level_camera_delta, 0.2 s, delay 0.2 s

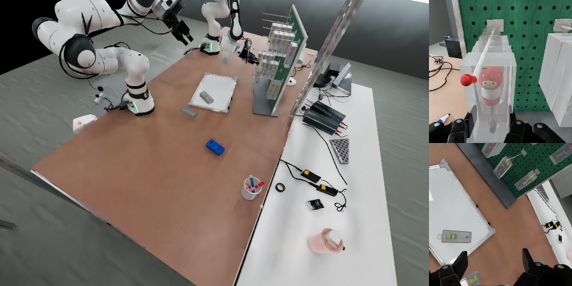R -121 446 1059, 68 72 -15, 47 -58 -66, 76. L 403 710 1406, 92 36 -15, -16 1 -99, 46. Camera 876, 4 80 60, 100 -6 0

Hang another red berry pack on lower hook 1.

R500500500500500500499 L518499498500500500460
